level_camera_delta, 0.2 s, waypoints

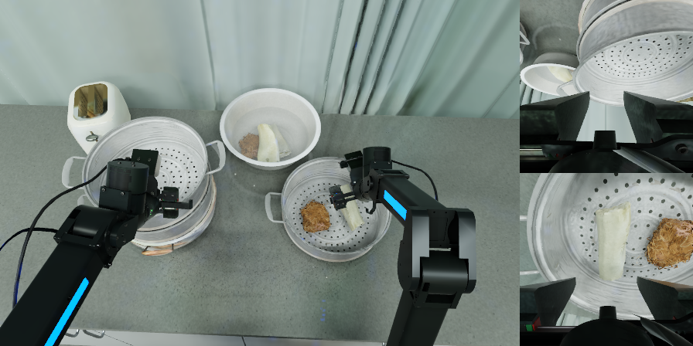R 252 845 468, -3 91 42, -97 8 -24, 83. L -212 642 354, 6 76 65, -100 0 9, 40. Camera 949, -1 84 54, 100 1 0

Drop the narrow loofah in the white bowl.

R497507499499500498501 L500500500500500500501
